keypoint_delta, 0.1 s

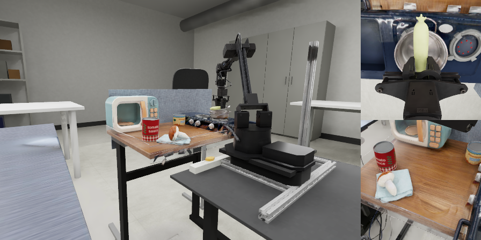R 200 100 965, 0 100 1, -66 -1 75, 21. Camera 208, 0 17 99, 100 -1 0

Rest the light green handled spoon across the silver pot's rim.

R501510499485500514512500483
